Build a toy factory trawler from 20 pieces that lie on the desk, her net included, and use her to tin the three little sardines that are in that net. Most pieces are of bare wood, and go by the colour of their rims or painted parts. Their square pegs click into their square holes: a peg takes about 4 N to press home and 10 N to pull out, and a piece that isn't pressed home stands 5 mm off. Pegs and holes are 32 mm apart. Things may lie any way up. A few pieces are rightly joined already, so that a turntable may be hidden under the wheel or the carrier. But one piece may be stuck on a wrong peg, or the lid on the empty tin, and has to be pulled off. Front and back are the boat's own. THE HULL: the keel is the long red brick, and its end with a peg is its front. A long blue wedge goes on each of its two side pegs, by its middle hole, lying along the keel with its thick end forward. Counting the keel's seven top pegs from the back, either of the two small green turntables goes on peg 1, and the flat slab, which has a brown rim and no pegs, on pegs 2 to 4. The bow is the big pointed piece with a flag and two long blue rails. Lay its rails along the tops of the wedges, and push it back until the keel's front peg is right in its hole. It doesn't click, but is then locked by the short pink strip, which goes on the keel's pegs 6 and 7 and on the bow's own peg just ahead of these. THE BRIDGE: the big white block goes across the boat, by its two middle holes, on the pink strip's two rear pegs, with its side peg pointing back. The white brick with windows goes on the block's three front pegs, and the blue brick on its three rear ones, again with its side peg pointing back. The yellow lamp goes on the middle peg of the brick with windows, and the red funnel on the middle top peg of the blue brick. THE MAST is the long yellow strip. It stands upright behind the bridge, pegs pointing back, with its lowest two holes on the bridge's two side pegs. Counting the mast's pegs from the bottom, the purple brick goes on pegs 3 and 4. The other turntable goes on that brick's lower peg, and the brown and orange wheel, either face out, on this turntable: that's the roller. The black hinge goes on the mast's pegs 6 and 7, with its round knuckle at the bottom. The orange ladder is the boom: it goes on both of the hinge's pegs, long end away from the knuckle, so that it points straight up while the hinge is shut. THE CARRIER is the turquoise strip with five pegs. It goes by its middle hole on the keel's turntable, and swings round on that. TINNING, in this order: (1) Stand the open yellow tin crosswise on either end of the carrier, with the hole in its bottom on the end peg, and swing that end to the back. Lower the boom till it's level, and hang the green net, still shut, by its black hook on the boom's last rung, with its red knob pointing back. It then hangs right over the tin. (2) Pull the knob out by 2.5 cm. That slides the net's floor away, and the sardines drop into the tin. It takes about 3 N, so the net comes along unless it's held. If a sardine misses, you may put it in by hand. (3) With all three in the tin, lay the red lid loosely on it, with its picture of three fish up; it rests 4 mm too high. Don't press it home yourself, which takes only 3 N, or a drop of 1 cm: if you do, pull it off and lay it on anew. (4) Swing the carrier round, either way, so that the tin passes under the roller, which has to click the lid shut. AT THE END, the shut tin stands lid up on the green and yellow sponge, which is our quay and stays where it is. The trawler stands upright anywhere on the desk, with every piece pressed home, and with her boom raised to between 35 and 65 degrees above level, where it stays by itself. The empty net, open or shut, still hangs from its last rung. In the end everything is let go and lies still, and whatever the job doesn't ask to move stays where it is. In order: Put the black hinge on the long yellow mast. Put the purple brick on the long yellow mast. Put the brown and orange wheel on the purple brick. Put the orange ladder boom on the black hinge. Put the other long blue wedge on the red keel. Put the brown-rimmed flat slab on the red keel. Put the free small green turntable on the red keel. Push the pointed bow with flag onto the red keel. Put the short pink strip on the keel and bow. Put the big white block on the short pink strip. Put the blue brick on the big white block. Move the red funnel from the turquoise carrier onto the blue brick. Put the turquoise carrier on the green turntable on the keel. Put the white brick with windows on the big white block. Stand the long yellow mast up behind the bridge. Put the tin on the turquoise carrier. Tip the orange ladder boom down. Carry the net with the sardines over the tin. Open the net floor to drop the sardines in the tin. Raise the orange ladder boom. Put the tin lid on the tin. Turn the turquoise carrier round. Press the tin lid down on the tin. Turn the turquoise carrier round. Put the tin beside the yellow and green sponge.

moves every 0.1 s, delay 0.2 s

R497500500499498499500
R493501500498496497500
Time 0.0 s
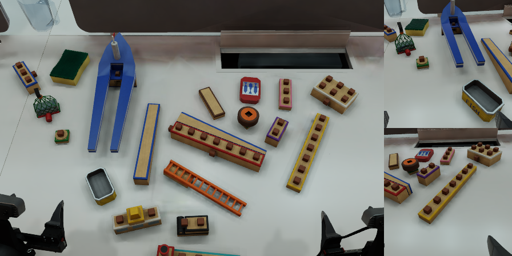C556 R568651308487531594599506512088 L429649315513528595599500486089

R486499501497491494500
R482497501496489492500
R477495502496486491462
R475495502495484490462
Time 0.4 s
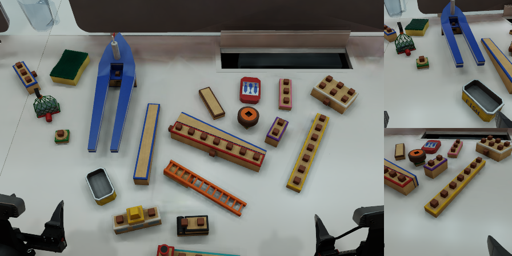C556 R564653308481537591598503519088 L429649315513528595599500486089

R474494502495484489476
R473494502495483488494
R473496502495483488500
R473498502494483488500
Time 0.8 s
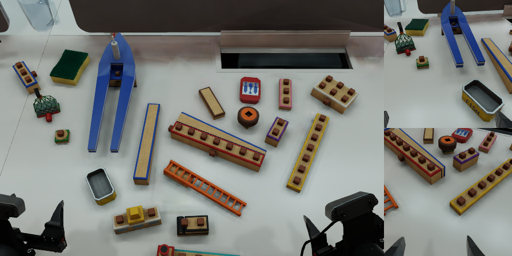C556 R553652308466550580590493542052 L429649315513528595599500486089

R473499501494484489500
R473499501494484489500
R473499501493483489500
R473499501493483489500
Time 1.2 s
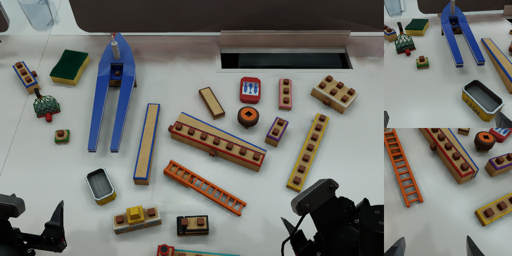C556 R542652309458562566577487562052 L429649315513528595599500486089

R473500501493483489500
R473501500493482489500
R473501499493482489500
R472501498493482489500
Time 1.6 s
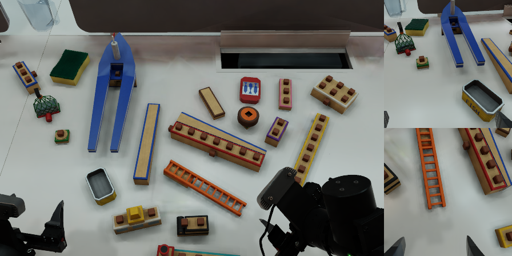C556 R532652310455574550560484578052 L429649315513528595599500486089

R472502498492482489500
R472503498492482489500
R472504497492482489500
R472505496492482490500
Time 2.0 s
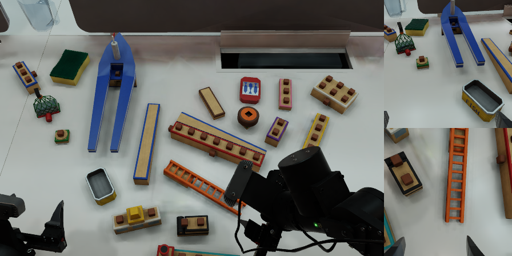C556 R522652311456583534542485590052 L429649315513528595599500486089

R473506496492482490500
R473506496491482489500
R474508495491482489500
R477509495492484491500
